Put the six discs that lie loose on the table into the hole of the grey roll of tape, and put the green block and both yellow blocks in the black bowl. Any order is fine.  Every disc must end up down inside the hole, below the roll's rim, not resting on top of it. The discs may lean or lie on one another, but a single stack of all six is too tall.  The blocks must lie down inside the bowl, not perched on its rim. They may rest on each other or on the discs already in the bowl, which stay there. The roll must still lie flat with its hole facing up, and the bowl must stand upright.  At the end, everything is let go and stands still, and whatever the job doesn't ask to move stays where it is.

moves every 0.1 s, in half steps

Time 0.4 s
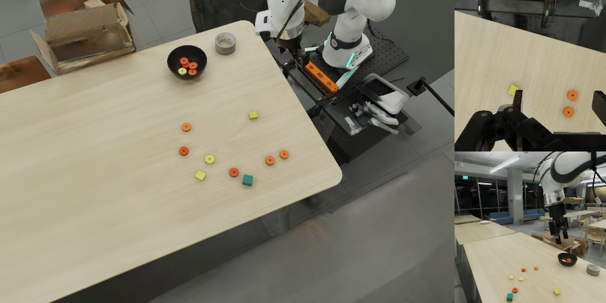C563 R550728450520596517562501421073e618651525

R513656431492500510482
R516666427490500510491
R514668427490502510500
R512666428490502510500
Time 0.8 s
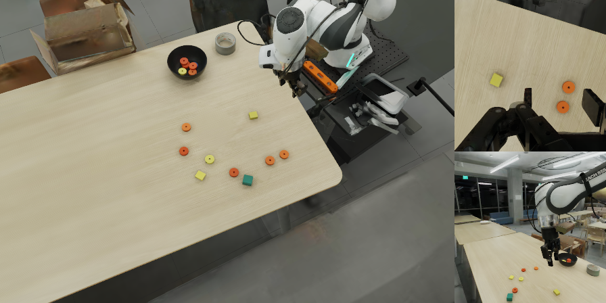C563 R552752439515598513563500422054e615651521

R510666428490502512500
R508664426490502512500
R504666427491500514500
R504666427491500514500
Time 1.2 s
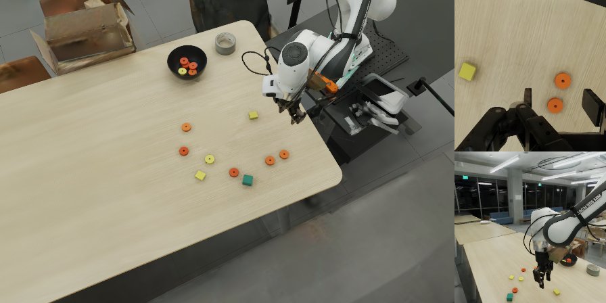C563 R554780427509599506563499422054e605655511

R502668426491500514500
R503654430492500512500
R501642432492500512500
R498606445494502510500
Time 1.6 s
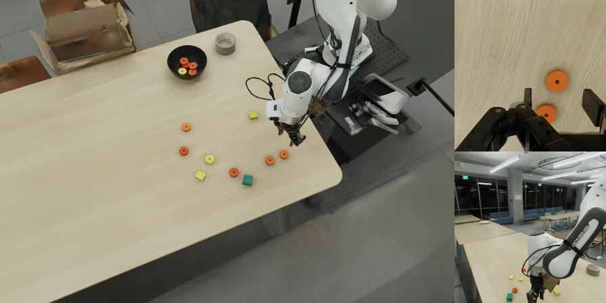C563 R556804418503600501564499423054e595663499

R492574455495502507500
R487538468497502507500
R483514477499502506500
R484500483
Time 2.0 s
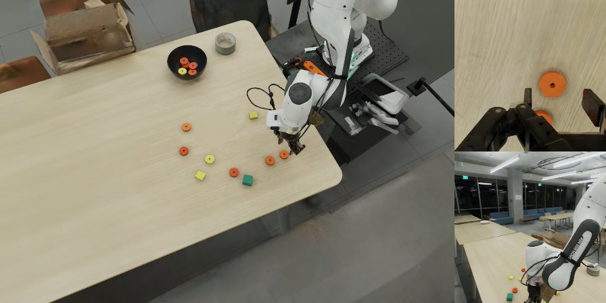C563 R556812415502600500564498423054e591667494

R485494487
R488496490
R488498492
R492498494
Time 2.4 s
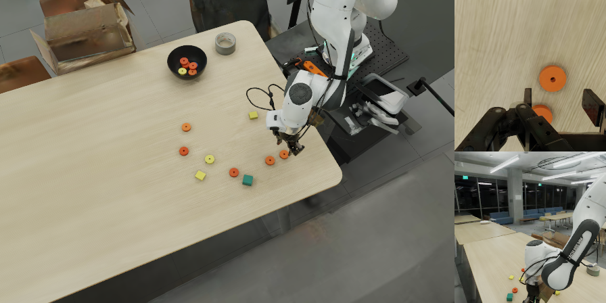C563 R555811414501600500563499423054e591667493

R495500497
hold
hold
hold
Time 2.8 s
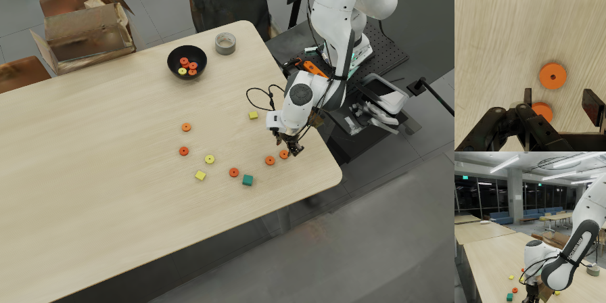C563 R554811414500600500563500422054e591668493

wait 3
R502508498
R503516495
R503534495
R501550496
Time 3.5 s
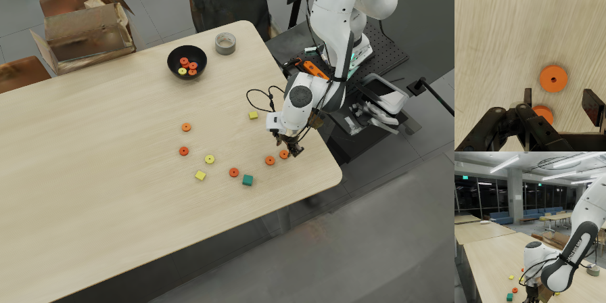C563 R555813414500600501563501423054e590669492

R499556494
R499556494
R498544492
R498534490
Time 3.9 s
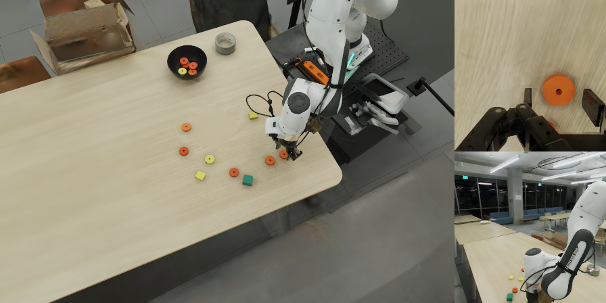C563 R555821414501600502563501423054e588673488

R498520490
R496510491
R496504493
R499500494
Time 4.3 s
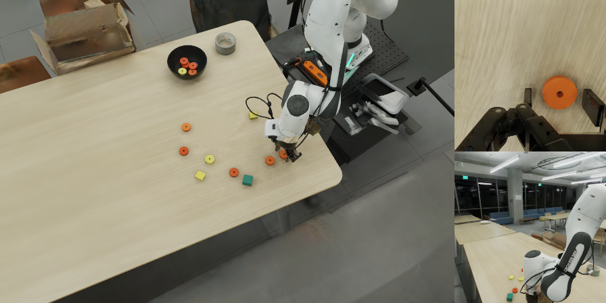C563 R555823414501600502563501423054e587674487

R499500494
R499500494
hold
hold
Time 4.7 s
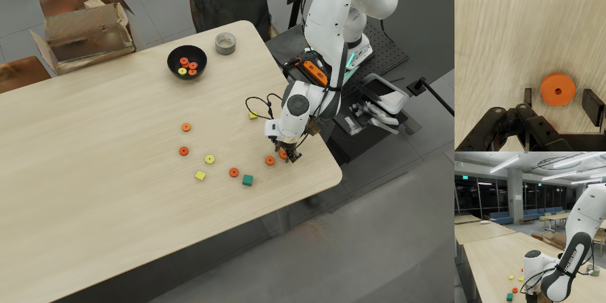C563 R554823413500600500563500423054e587674487

hold
hold
hold
hold
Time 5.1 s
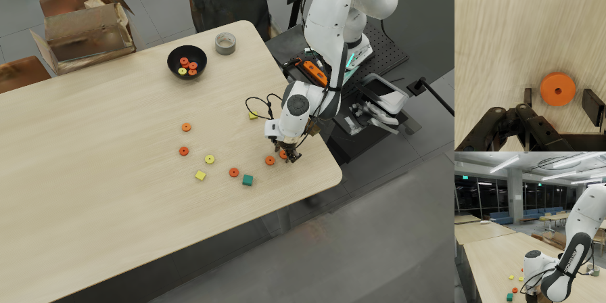C563 R554823413500600500563500423054e587674487

R503498503500500500460
R503498503500500500460
R503498503500500500460
R501498504500500500460
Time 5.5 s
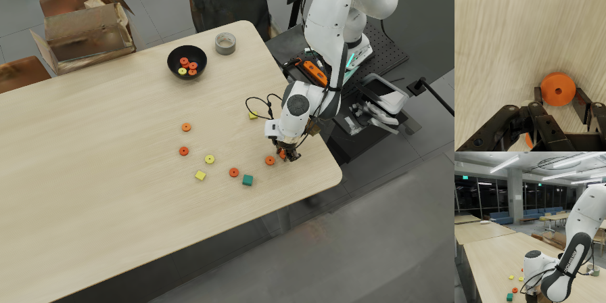C563 R554823413500600500563500423035e587674487

R501498504500500500465
R501498504500500500466
R501498504500500500466
R501498504
R501498504
R501498504
R501498504
R501498504
hold
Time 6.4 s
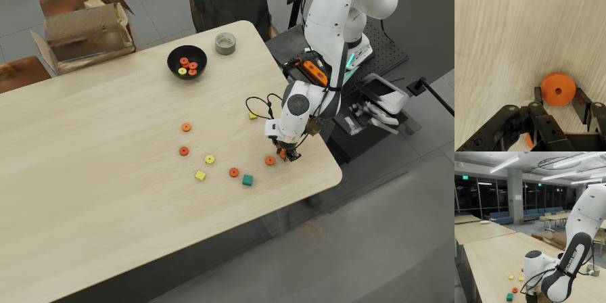C563 R554823413500600500563500423035e587674487

hold
hold
R500484500
R500468500
R497430505
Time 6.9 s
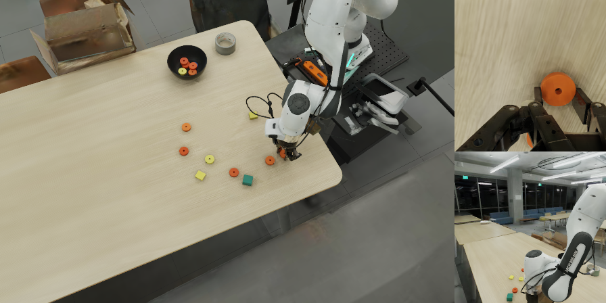C563 R554822413499600500563500423035e588673488

R495398513
R484388547502504498490
R477392579501506496490
R464422623501508494490
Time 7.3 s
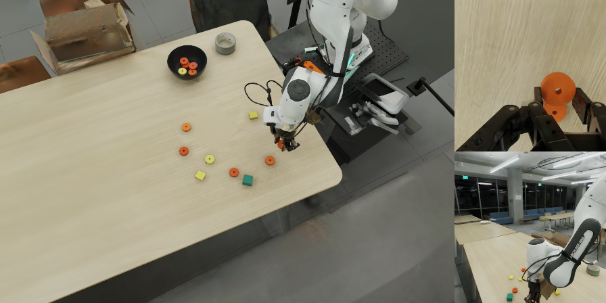C563 R550808419498600500561502420035e592665496

R456448651501508494490
R452472669499510494490
R449484672499510496490
R446488668495510497490
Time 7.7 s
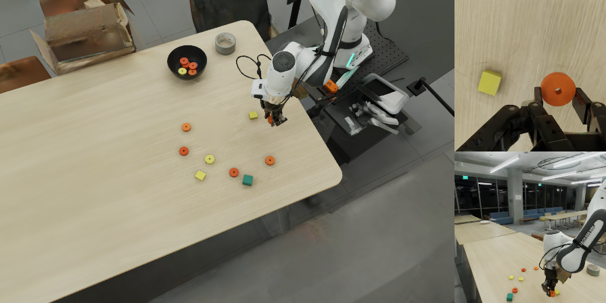C563 R541805445499600502555502416035e595659508

R444488662495510497490
R443488658494508499490
R439486657494508499490
R439486655494508499490
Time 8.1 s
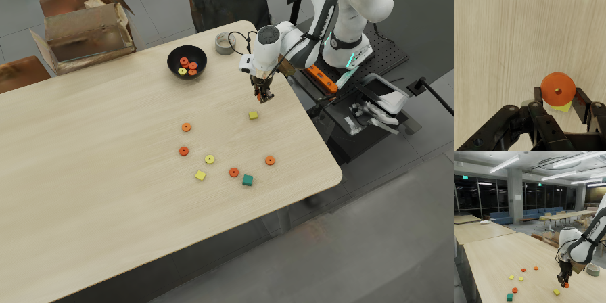C563 R531805471500600502549502413035e597656517

R437488656496510499490
R434488654496510501490
R432490653494510501490
R430490651494510501490
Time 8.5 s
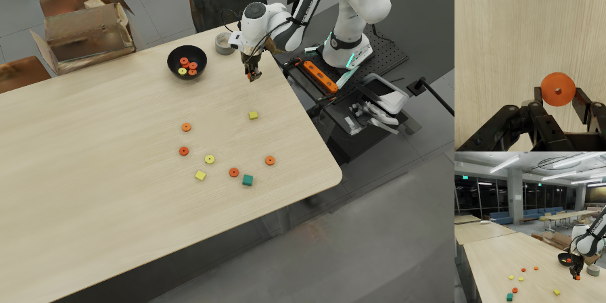C563 R522804497501600502542502409035e597655523

R428492652494508501490
R426492652494508501490
R419492651494508501490
R414496653496510501490
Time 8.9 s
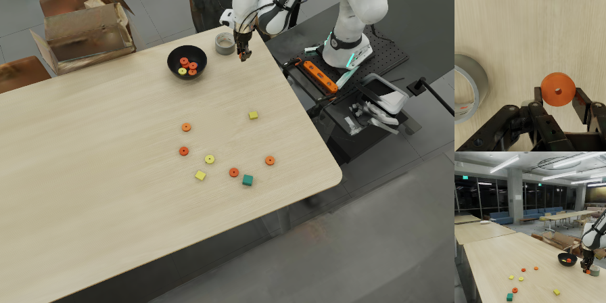C563 R513803523499600501536501407035e595655529

R412500655496510499490
R415506642497508497490
R419510631497506497490
R431512594
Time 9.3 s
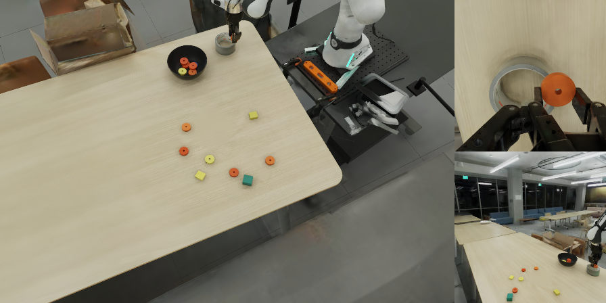C563 R505802546499600502530502405035e590657533

R443514564495500497490
R458512530
R467510509495498497490
R473508500
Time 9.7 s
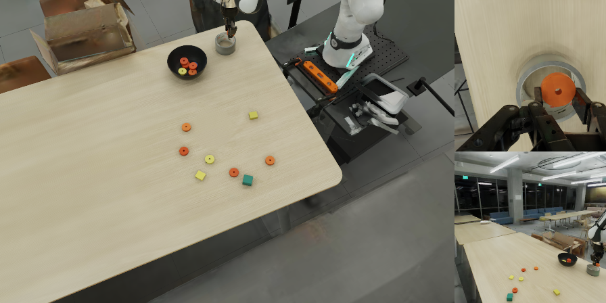C563 R501803552499600502528502404035e586659534

R477506497495496497490
R477504497
R477504497
R479504497
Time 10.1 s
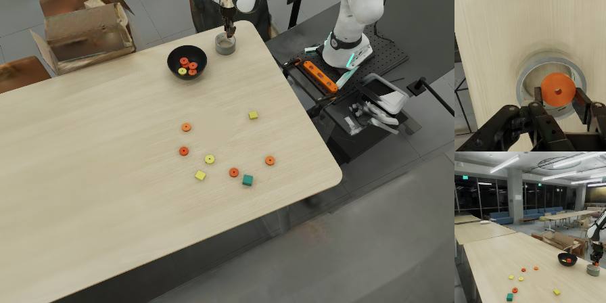C563 R500803552500600501529501404035e585659534

R485506497
R491506498
hold
hold
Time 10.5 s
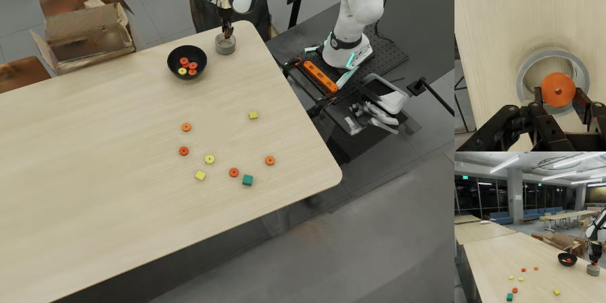C563 R498804552501600500530500405035e583660534

R504496501
R504494501
R504494499
R504494499
R503494497
R503494497
R504494499
R504496499
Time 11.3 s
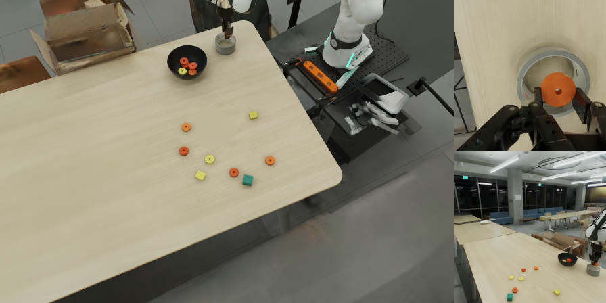C563 R498804552501600500530500405035e583660534

R504496499
R504498499
R506500499
R506500501
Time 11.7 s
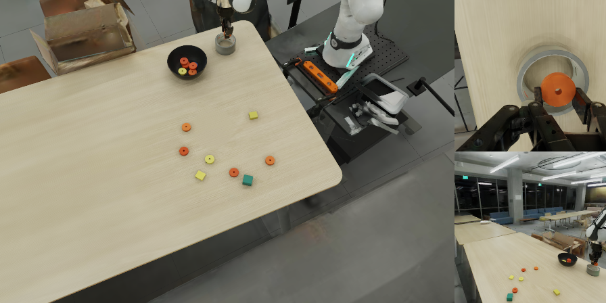C563 R498803552501600500530499405035e583660534

R504502501
R502500502
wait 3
R500510500
R500520500
